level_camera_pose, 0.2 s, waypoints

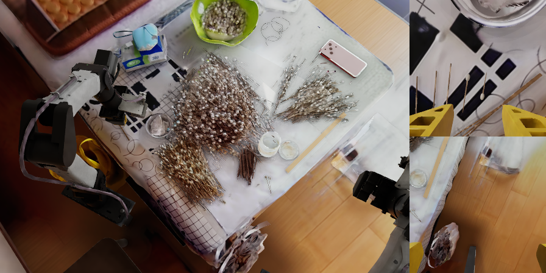R 397 779 172, 19 90 39, 89 1 -45, 94. L -248 1027 486, 21 98 3, -18 6 -98, 39. Camera 1088, 0 93 37, 100 0 0
R599695293519590539589501455094 L438757372521598503482506402039

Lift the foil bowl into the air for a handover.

L442750370546588509501510400057
